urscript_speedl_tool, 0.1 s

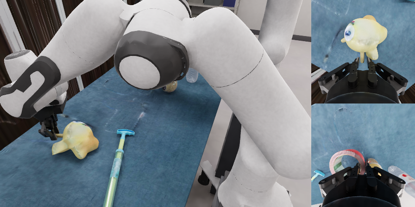R -12 482 999, 1 100 -4, 66 2 75, 13. L -390 579 562, 1 100 2, 14 2 -99, 27. Camera 662, 0 61 79, 100 0 0

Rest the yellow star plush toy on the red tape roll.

speedl(in_tool([-0.191, -0.198, 0.000, 0.02, 0.00, -0.45]), a=5) # right
rq_move(255) # right
speedl(in_tool([-0.001, 0.001, -0.003, 0.00, 0.00, 0.00]), a=5) # left
rq_move(175) # left
